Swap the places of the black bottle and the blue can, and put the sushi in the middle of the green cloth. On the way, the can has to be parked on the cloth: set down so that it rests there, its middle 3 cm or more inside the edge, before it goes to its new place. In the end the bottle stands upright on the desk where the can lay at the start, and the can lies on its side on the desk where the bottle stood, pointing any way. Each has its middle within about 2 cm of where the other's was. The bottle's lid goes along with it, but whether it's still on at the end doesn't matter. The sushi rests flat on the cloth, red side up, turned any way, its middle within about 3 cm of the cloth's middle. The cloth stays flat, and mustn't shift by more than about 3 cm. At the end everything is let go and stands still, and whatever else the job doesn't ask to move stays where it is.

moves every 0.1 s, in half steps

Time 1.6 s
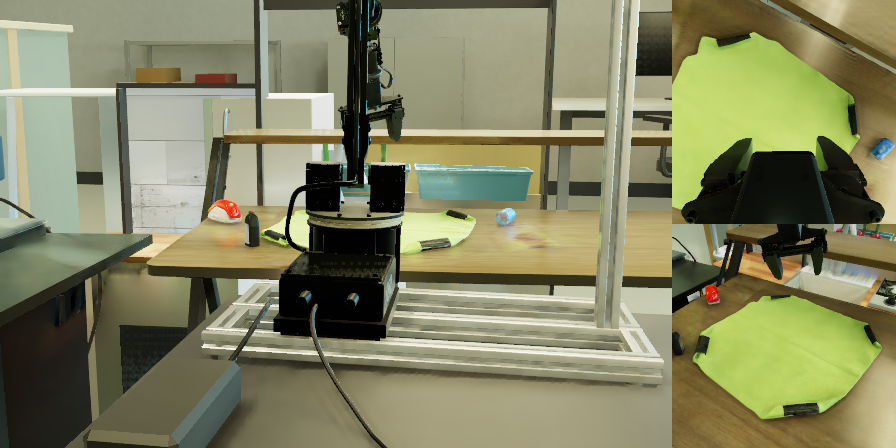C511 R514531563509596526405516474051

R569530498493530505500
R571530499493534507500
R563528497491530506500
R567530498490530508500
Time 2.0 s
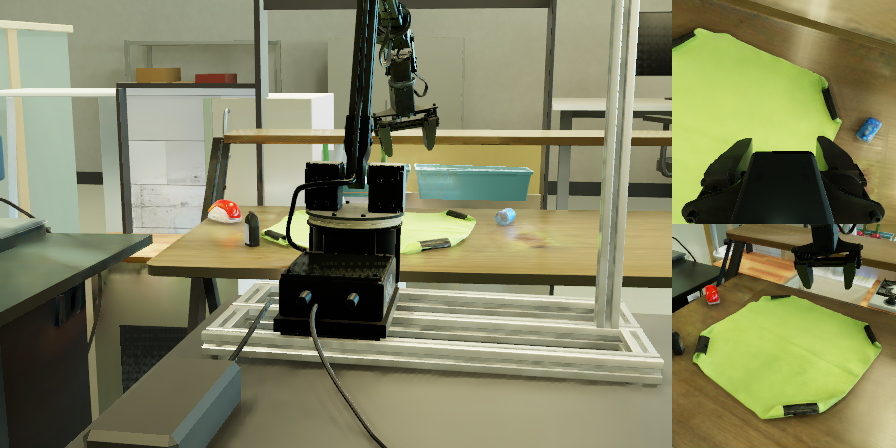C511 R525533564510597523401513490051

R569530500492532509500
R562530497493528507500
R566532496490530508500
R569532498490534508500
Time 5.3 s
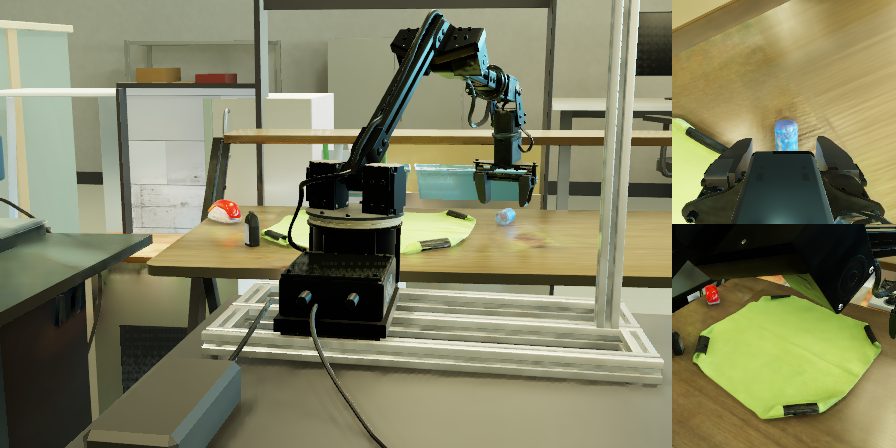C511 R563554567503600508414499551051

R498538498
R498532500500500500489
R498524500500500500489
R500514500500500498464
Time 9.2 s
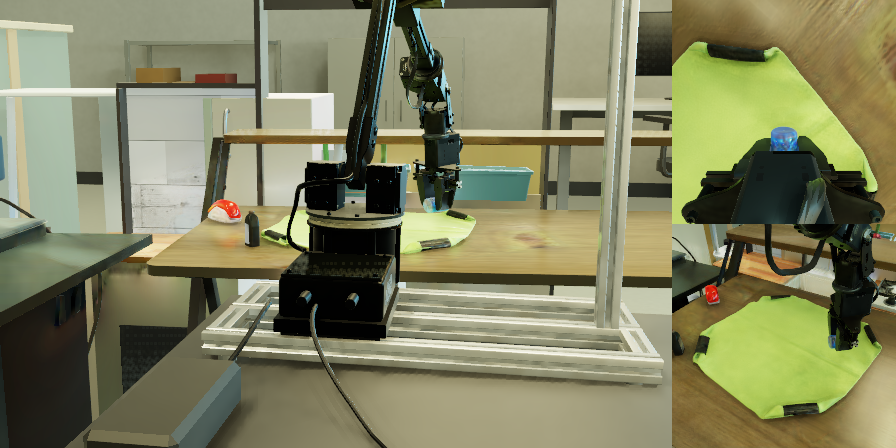C511 R537553555504600506446497584020

R489526494
R491524496500504498490
R489524496
R492518497
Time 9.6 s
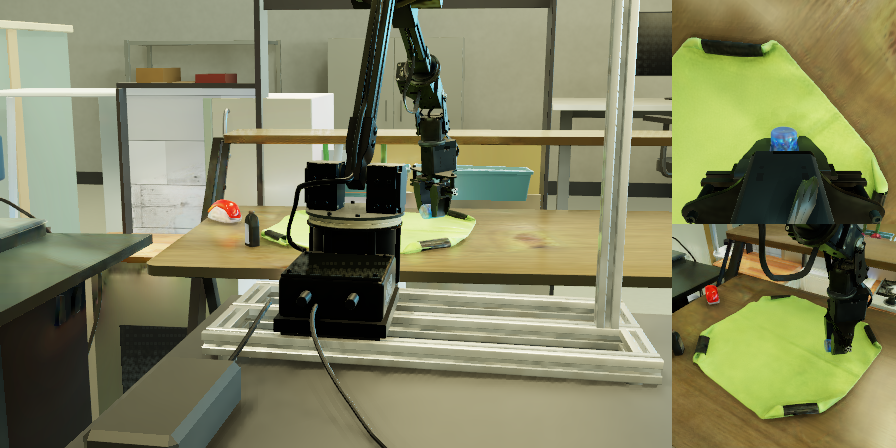C511 R536555555505600508448496586020

R496520497
R498524498
R497530493
R497524493
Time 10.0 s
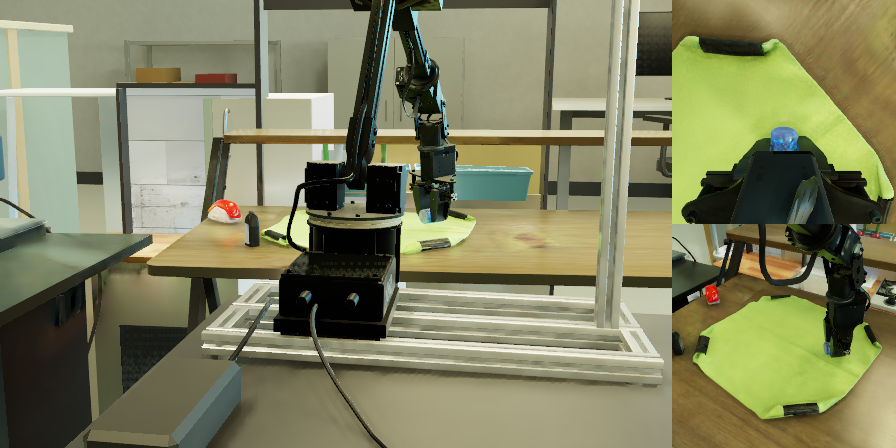C511 R536557555505600508448495585020

R497518495496500499524
R499514496496500499524
R499514496496500499516
R499514496
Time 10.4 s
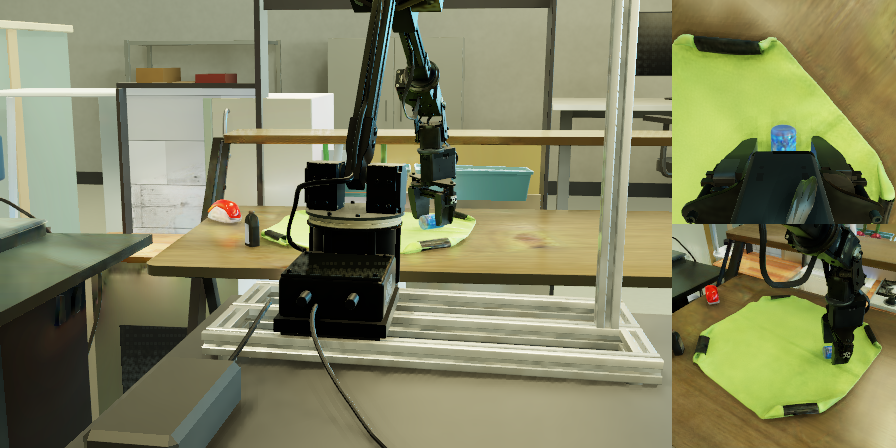C511 R536558555505600507449496586043

R498512498
R496510497
hold
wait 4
R500480500500500500508
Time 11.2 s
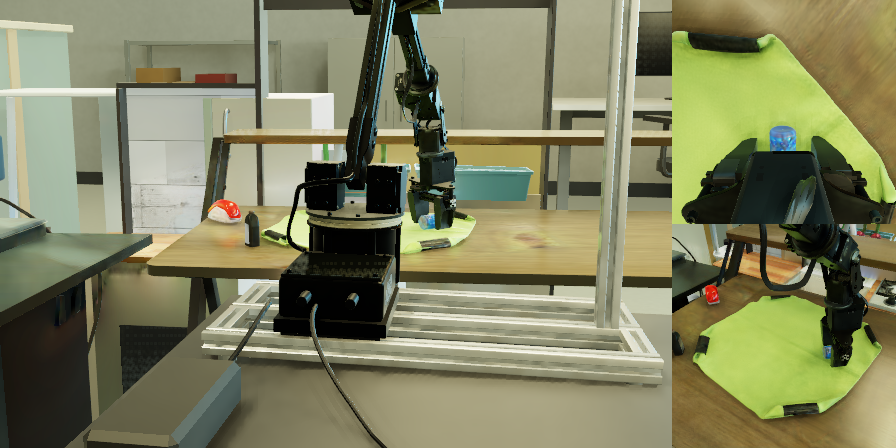C511 R535559555505600507449497586045

R502460500500500500508
R487446496502486500505
R471438491504472501500
R451448487504464501500
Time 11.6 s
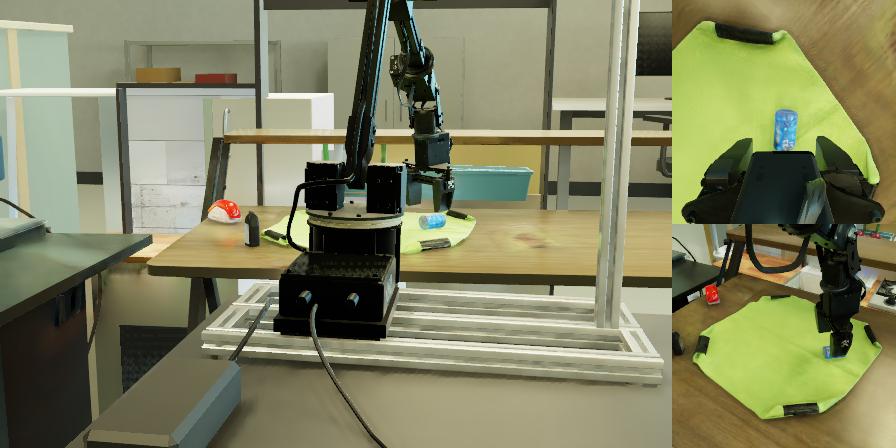C511 R532552553505600508439497579051

R440464481502462500500
R437476479502458500500
R435478478504458501500
R435482478504460501500
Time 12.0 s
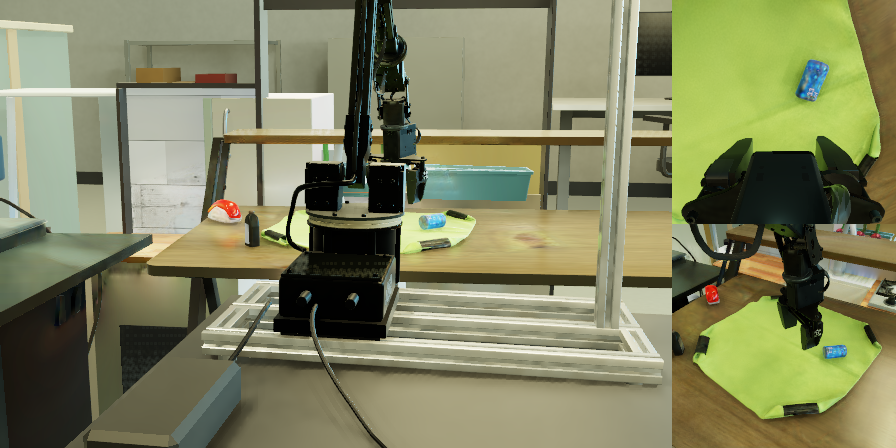C511 R520549548504600507419499559051

R434486480504460503500
R433490478502458502500
R433488478502460502500
R433488480504460503500
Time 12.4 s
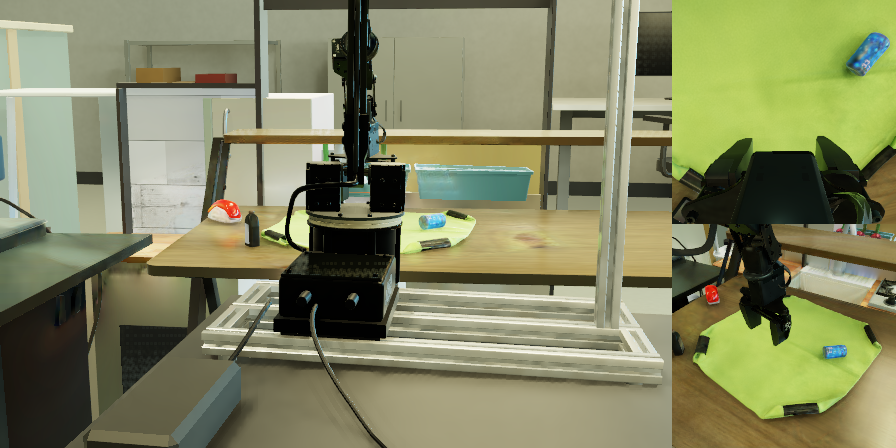C511 R507548543502600508406499534051

R433488480504460503500
R433488478504460503500
R433490476504458503500
R433490476504460503500
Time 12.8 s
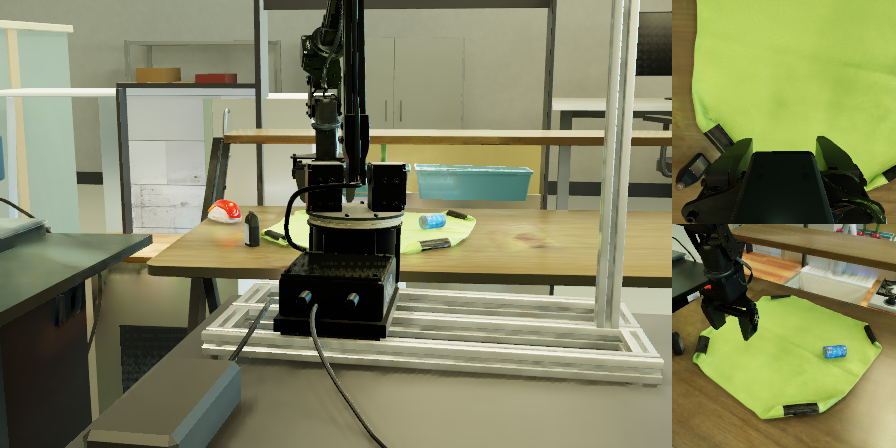C511 R496548539500600509400500509051

R433490476504460503500
R433490478504458503500
R435488478501462504500
R456490486501476504500
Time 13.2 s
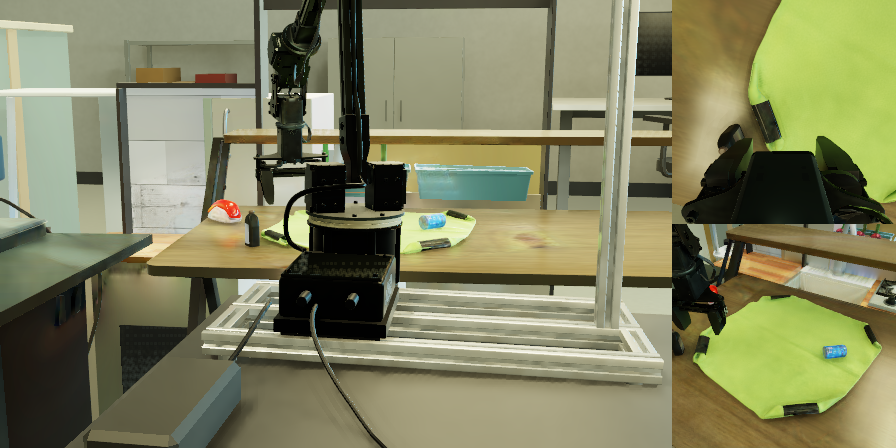C511 R482547534497599510402499480051

R464492487502480502500
R464492485502478502500
R464492485502478502500
R470492488502482502500
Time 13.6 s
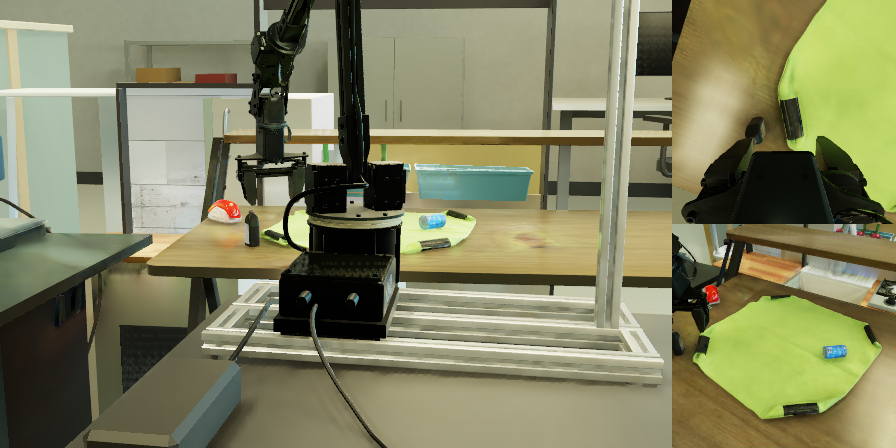C511 R476547532496599510406500467051

R481492495501490504500
R485492495501490504500
R483492493502490502500
R481492495502490502500
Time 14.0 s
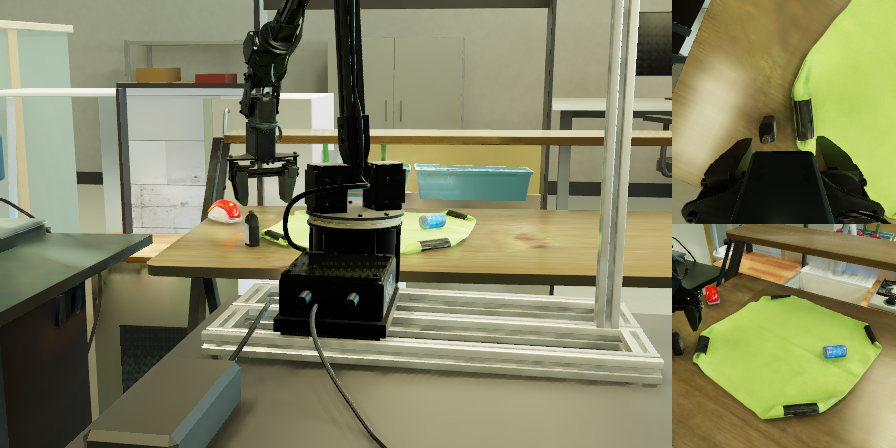C511 R473547531496599509408500461051

R483492495502490502500
R483492493502490502500
R483492495502490502500
R488492498502492502500
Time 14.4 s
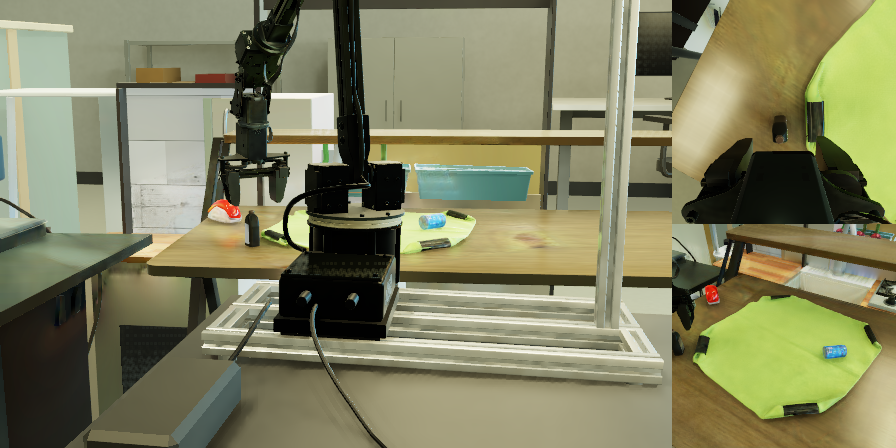C511 R470547529495599509410500456051

R494494499
R498492500
R496492501
R498494500
R498492500
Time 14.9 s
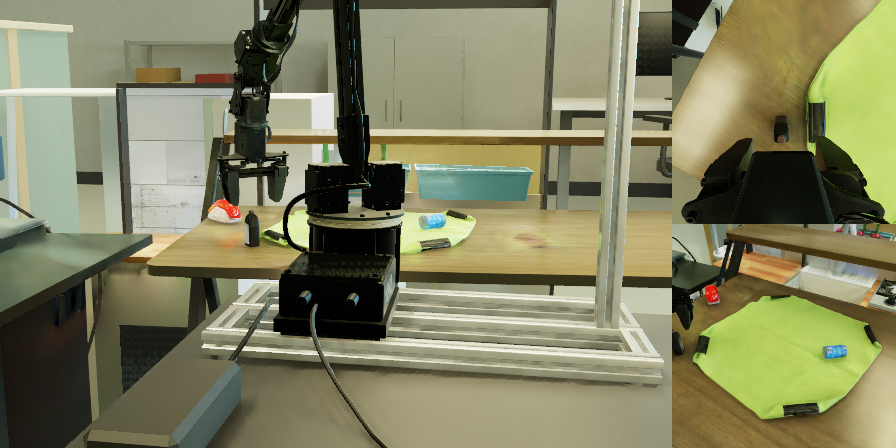C511 R470546529495599510411500454051

R496494501
hold
hold
hold
R500514500
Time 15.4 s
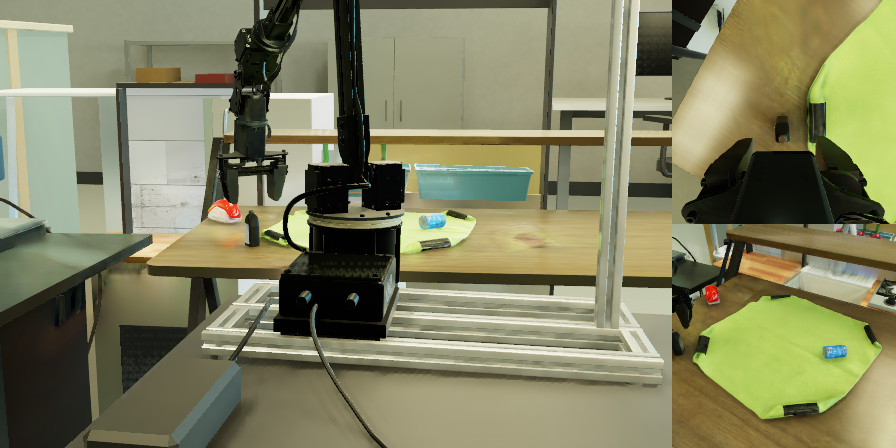C511 R470546529494599510411499454051

R498528500
R501546496
R503560492
R503550492494500499489
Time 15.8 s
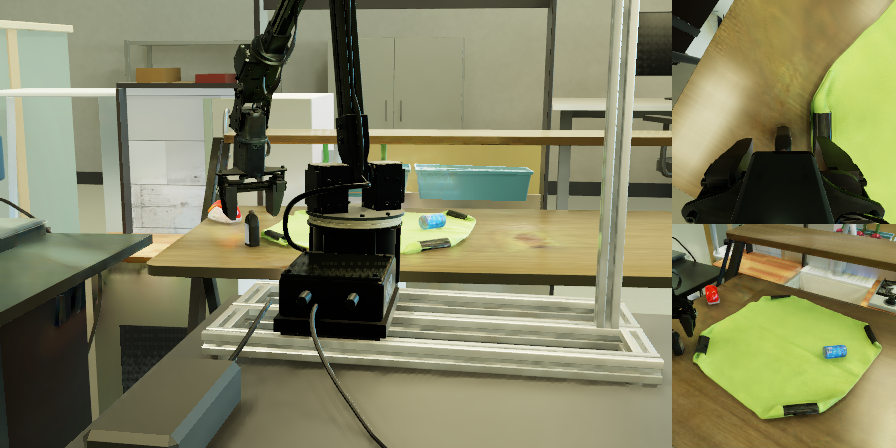C511 R469552530493599512411499454048

R503538492494502499489
R505522495496502497461
R505514495496502497466
R505510497496500497481
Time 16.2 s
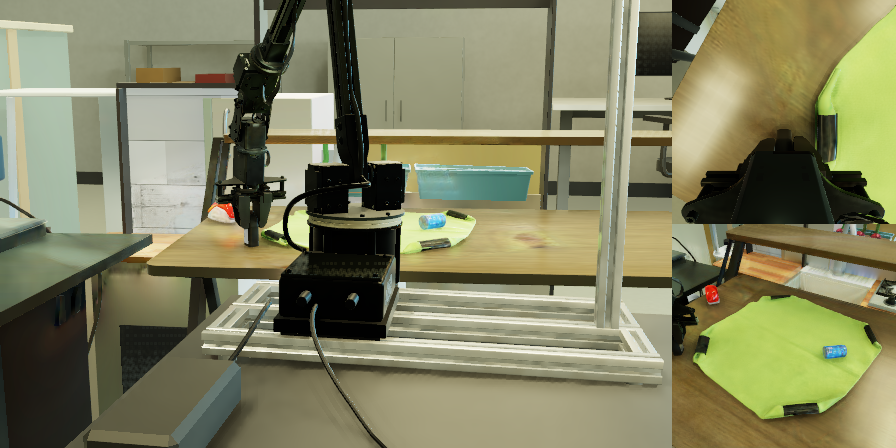C511 R469555530492599512411499454014

R505508497496500497494
R505510497496502499494
R505510497496502499494
R505490497
R503468496
R500454500
R497446504
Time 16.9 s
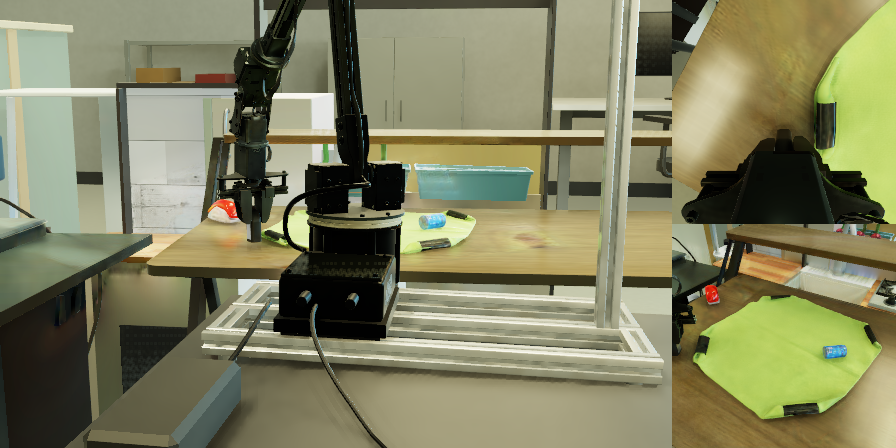C511 R470552528494600508411499454014

R497460508506500503490
R497478508
R499488504
R499488504
R499488504
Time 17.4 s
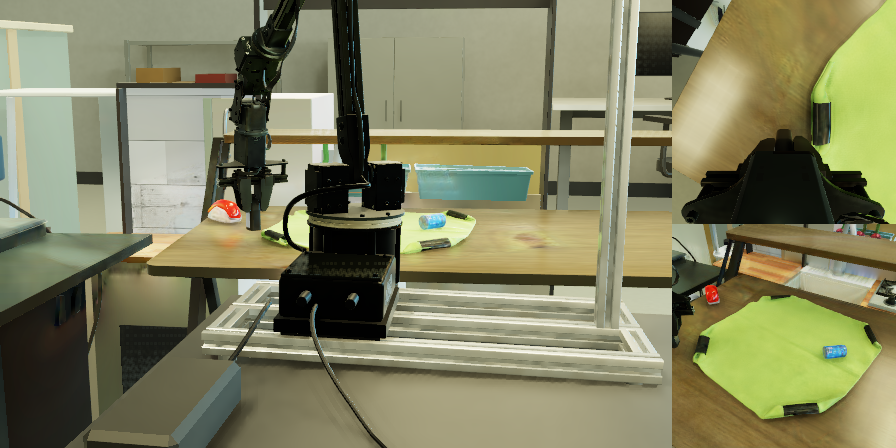C511 R470549529494599509411499454014

R499490504
R499492504
R500496502
hold
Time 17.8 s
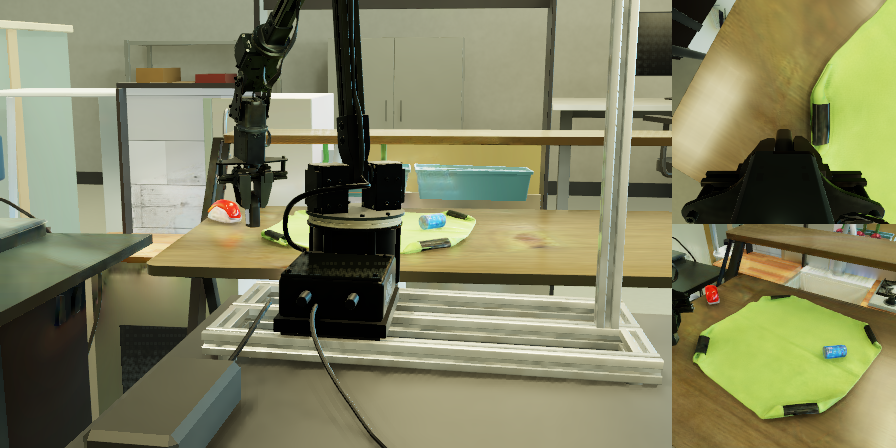C511 R469548529493599510411498454014

hold
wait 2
R517498507500504500490
R534498514500508500490
R555498522500516500490
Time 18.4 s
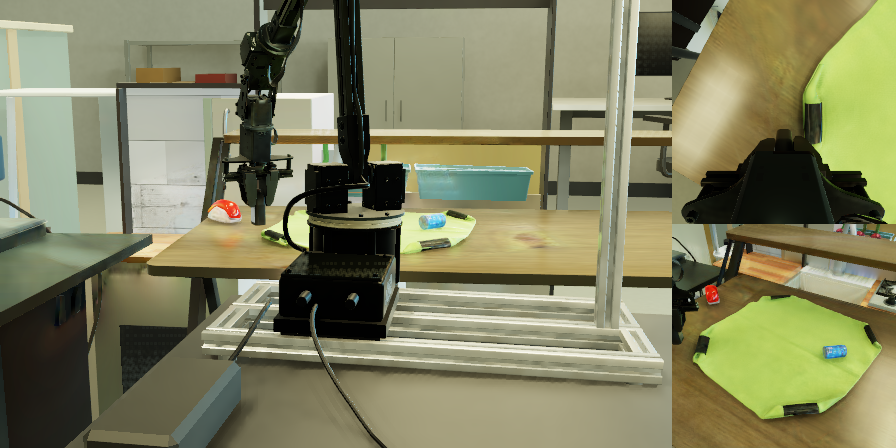C511 R473547530493599510410498456014

R570500527500520500490
R576500528500522500490
R576498528500522498490
R576500528500522500490
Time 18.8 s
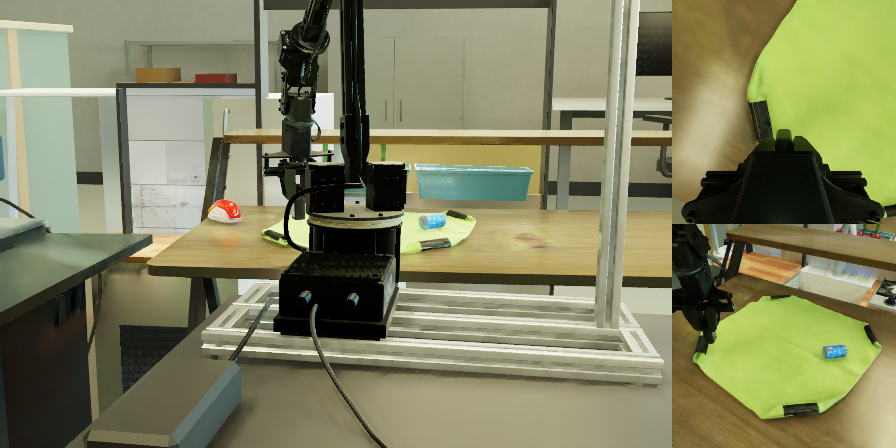C511 R486546536494599512405499468014

R576502528500520500490
R552504515498514500490
R552506515496514499490
R564508520496518499490
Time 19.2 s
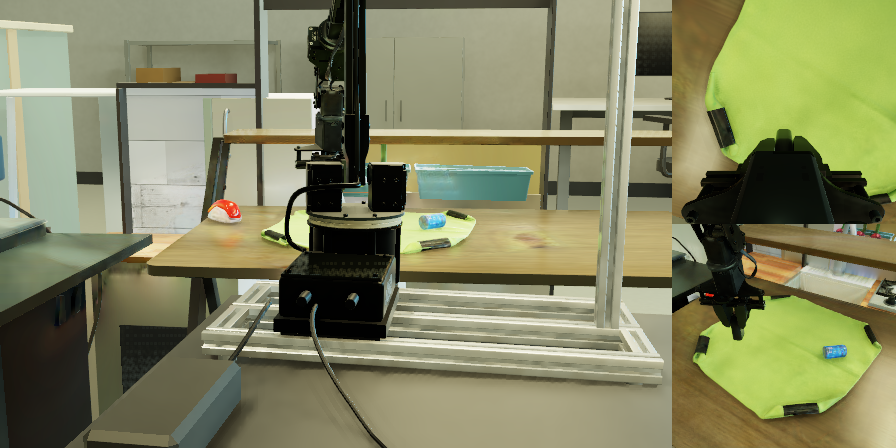C511 R498545541496599514403499477014

R577508524496522499490
R552510513496514499490
R550510515498514500490
R561508521498516500490
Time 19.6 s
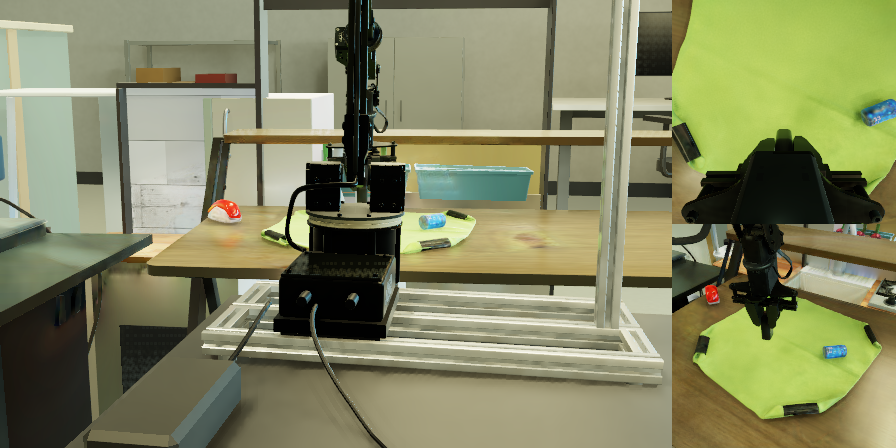C511 R509544546497599514401499486014

R573508523496520499490
R552510513496514499490
R552512513498514502490
R562510517496516501490
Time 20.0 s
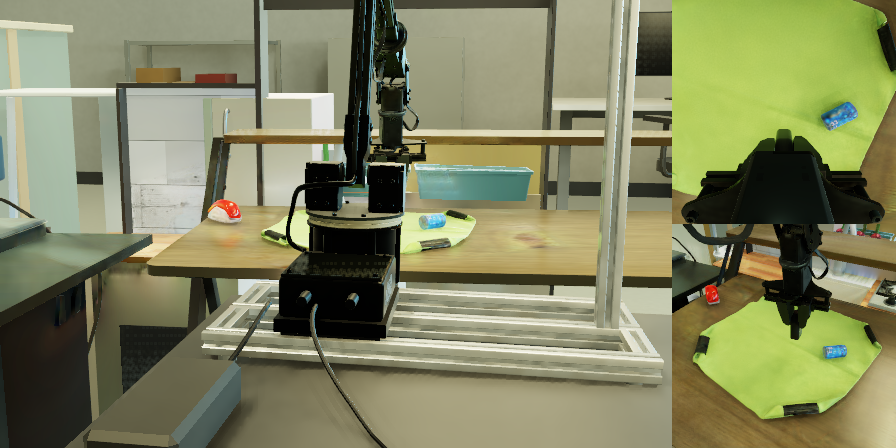C511 R520544550499599514400499496014

R577508522496520499490
R553510511496514499490
R550512513498512500490
R562510519496516499490
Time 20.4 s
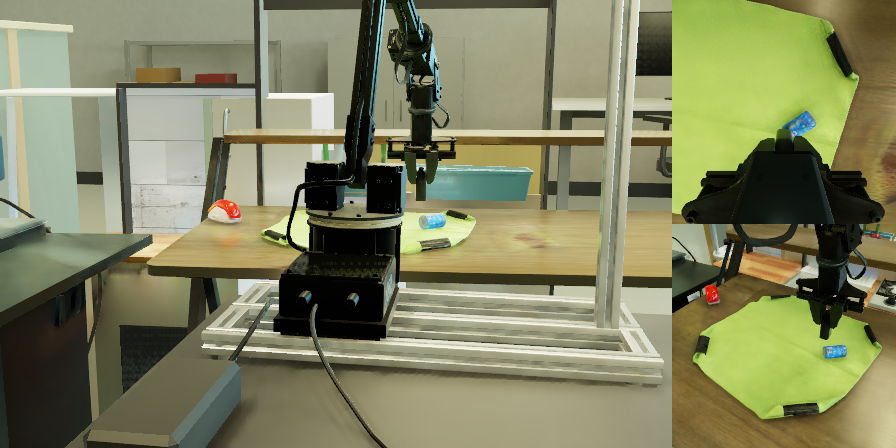C511 R531543555500599514400499506014

R575510522496520499490
R555516510496514501490
R553514511498514500490
R562512517496518499490
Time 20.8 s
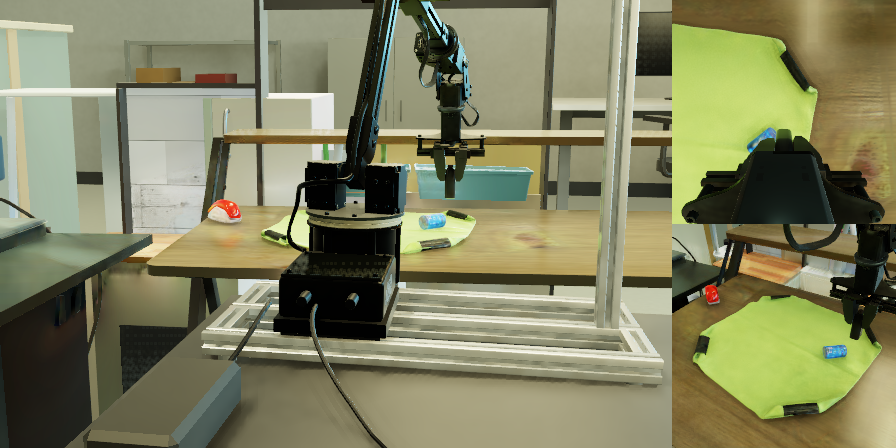C511 R541543558501599514401499514014

R573512521496520499490
R553514510498514502490
R553524510498514502490
R560528517496518499490
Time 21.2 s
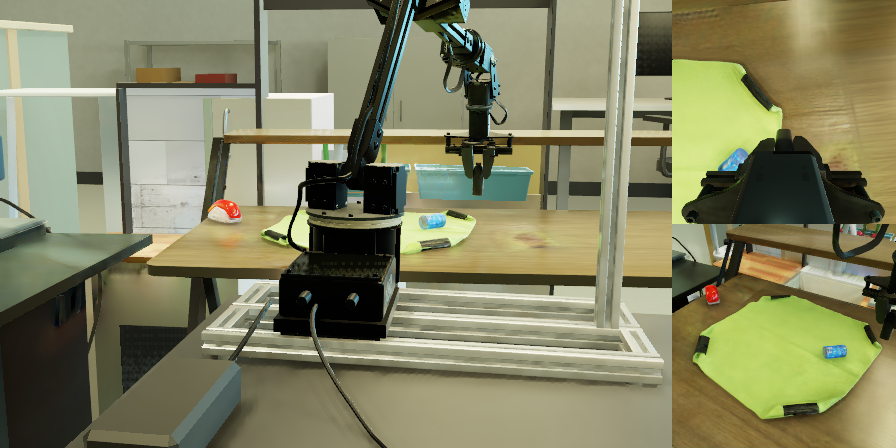C511 R553543564502599515403499523014

R562530517496520499490
R546532506496514501490
R530536503498510502490
R520542500496510499490
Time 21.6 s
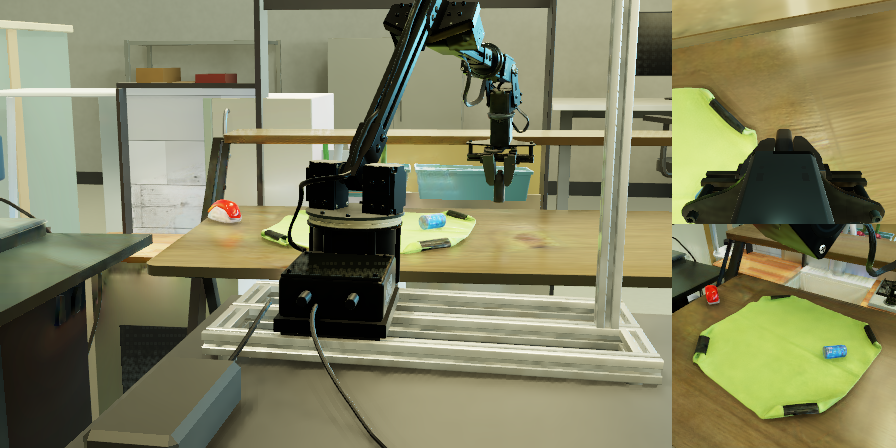C511 R561547566503599514405498531014

R514544499496510499490
R513538498496508499490
R513532498496506499490
R513524498
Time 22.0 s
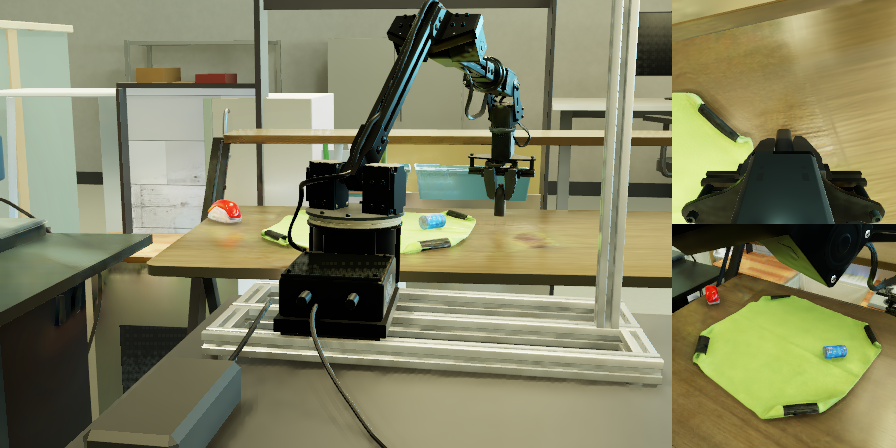C511 R561552567502599512406498533014

R509524496
R507524495
R507528495
R507528495
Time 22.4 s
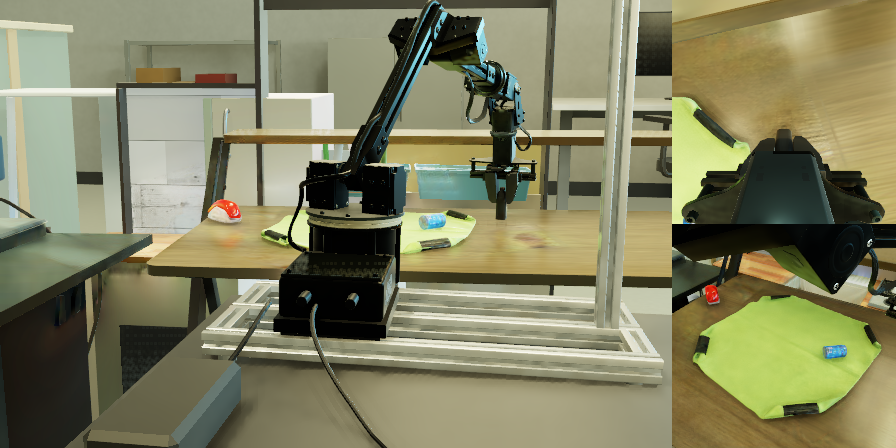C511 R562553567502599513406498533014

R505526495498504500524
R505520495498504500524
R505516493498504500517
R506516491
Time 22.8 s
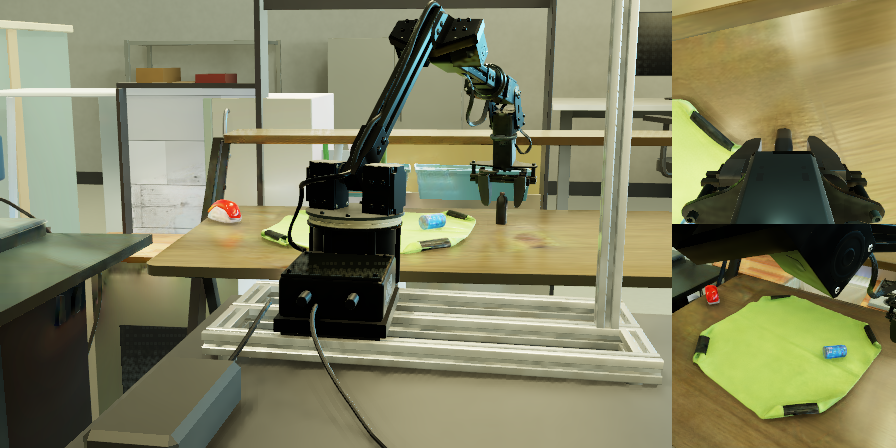C511 R562554567503599513406498533036

R505516493
R507514493
R503510496
R502508498
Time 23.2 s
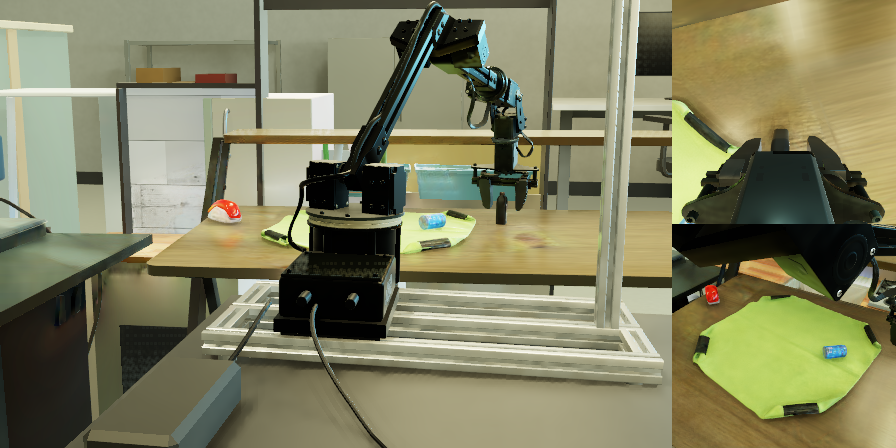C511 R563555567503599513406498535036

R501506496
R501504496
hold
hold
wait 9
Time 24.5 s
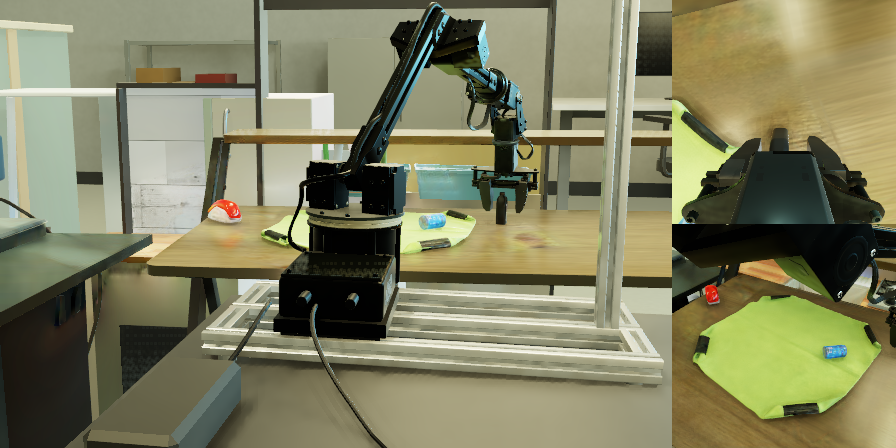C511 R563556566503599513406498535036

R500482500500500502515
R500464500500500500515
R484442497500508500508
R469426492500518502500
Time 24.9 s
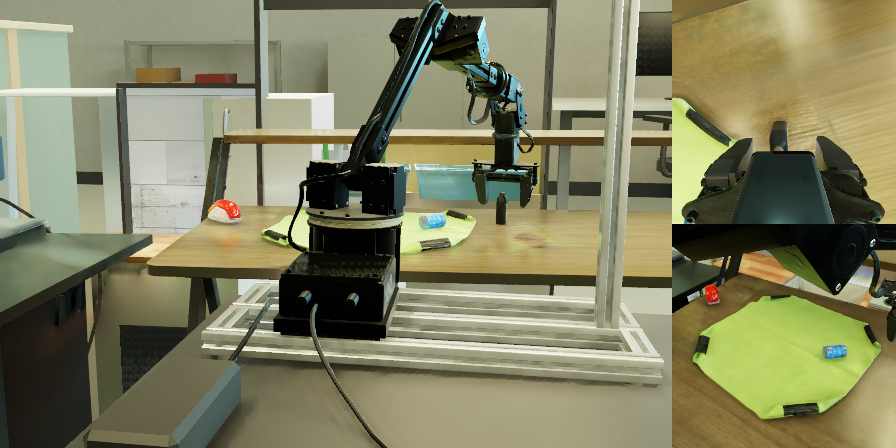C511 R562551565502599511409497541051

R448438487500524500500
R431470477496528501500
R439488487495514503500
R441492491500514502500
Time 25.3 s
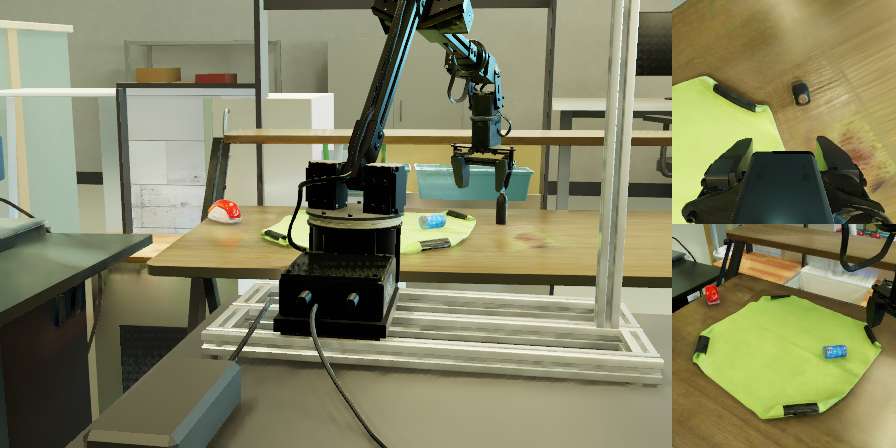C511 R553547560501600506419497558051

R438500485500526502500
R450496485498518502500
R450496493500512502500
R455500492500514500500
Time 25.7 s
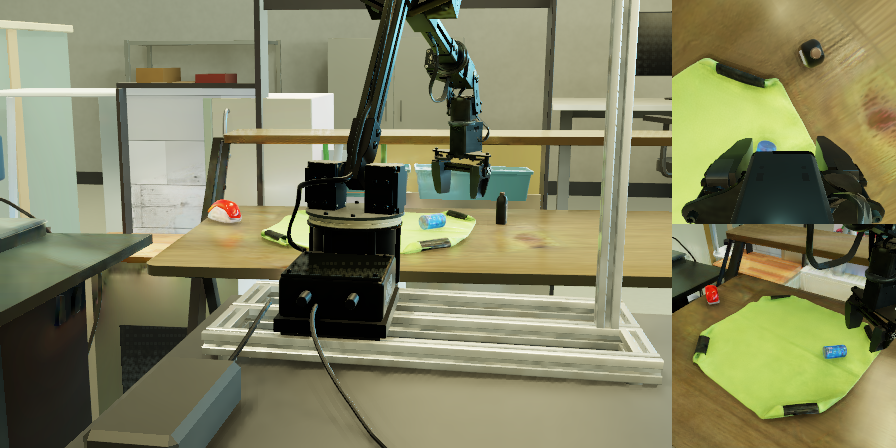C511 R544549557500600504430497571051

R457500490500512502500
R465496494502510502500
R472494497502506500500
R476498500502506500500
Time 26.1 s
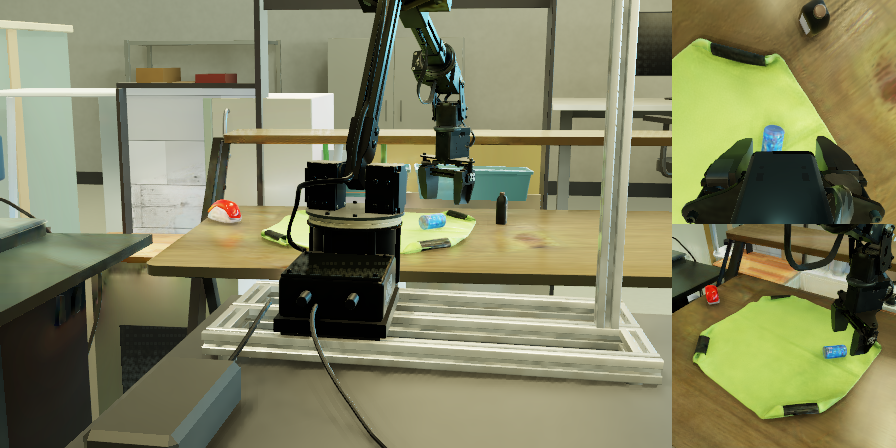C511 R540551555499600502436498577051

R478500500502506500500
R480500500500504502500
R480500500500504502500
R480500500502504502500
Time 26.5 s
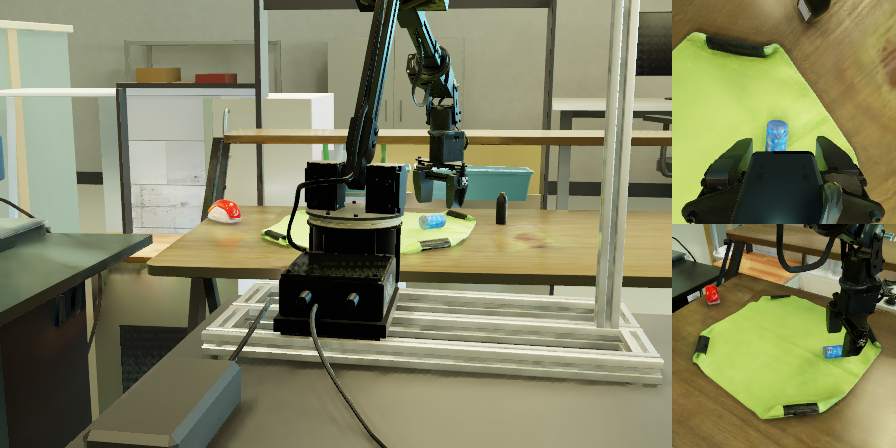C511 R538552554499600502440498580051

R480502500502504502500
R485496503
R489494504
R491492504
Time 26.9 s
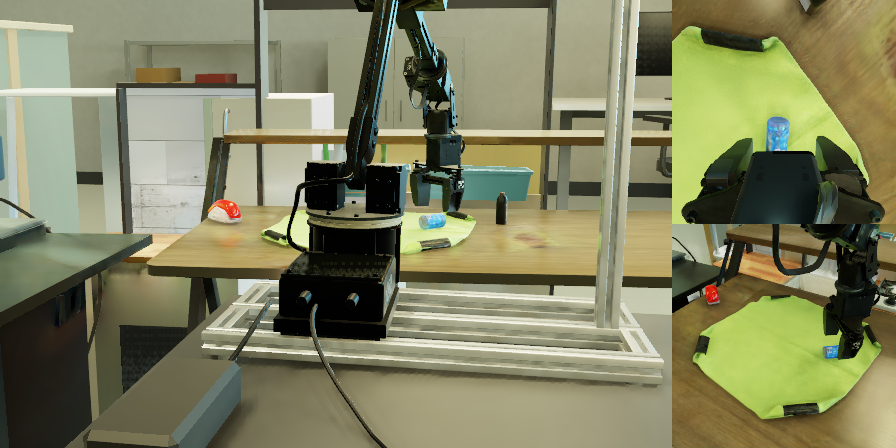C511 R536553554499600501442499581051

R491492504
R491492504
R491492504
R493494503
R494496501
hold
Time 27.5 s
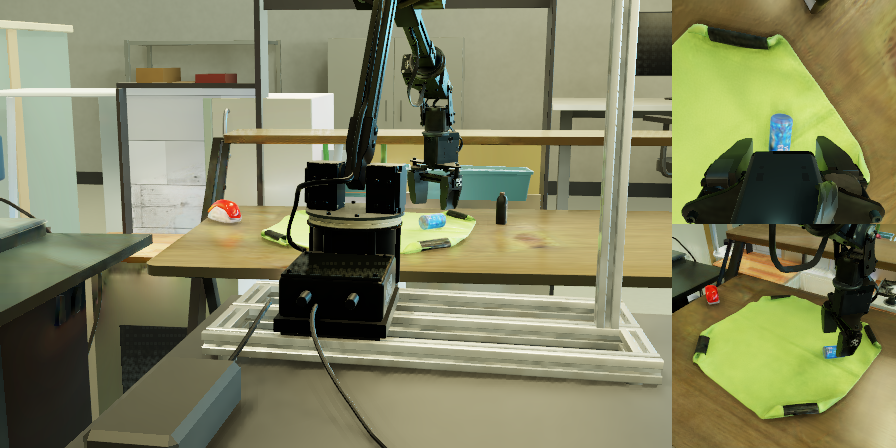C511 R536552554499600502441498581051

hold
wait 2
R498514500
R500524502
R498534500
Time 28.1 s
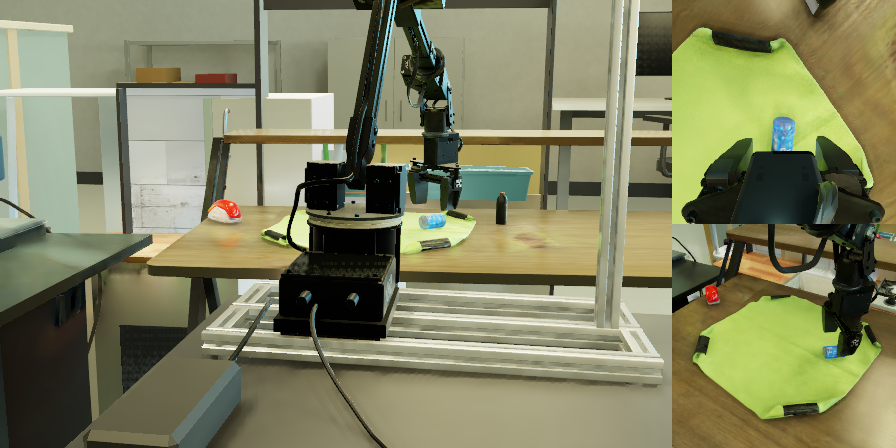C511 R536553555500600504441497581051

R498544498
R497542495496500501489
R497530495496500501489
R498518498498500500464
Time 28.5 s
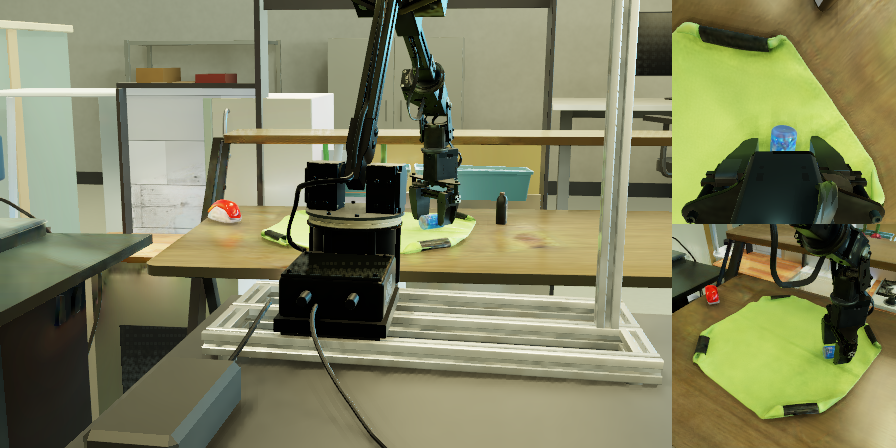C511 R536558555500600504441497581034

R498512498498500500469
R499510496498500502483
R500508498498500502491
R500508498496500501491
R498508498498500502491
R500488498
R500468498
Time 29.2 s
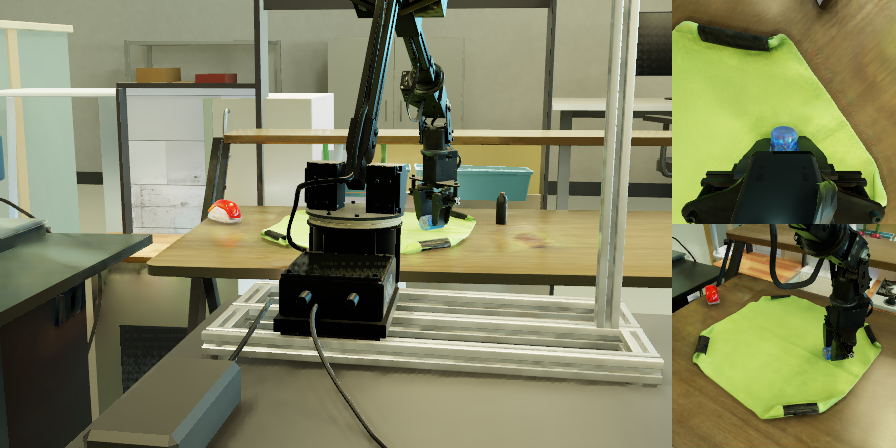C511 R535559554500600503441497581020

R502454500
R502446500
R503456507
R503474507
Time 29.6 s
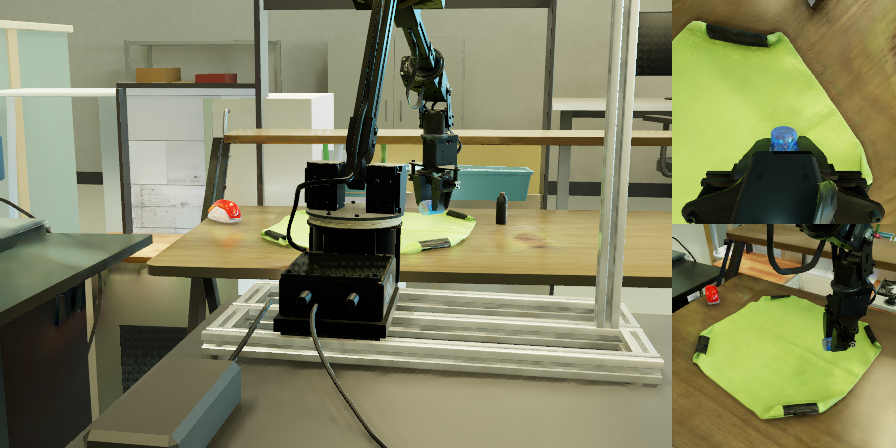C511 R535553554499600502441498581020

R501488504
R502490502
R504488503
R502490502
R502490502
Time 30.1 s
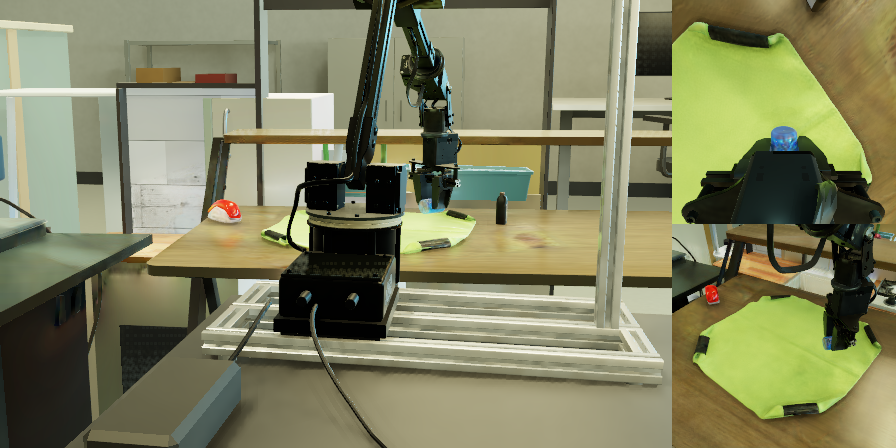C511 R535553554499600502441498581020

R502494502
hold
hold
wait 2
R481498493500492498490
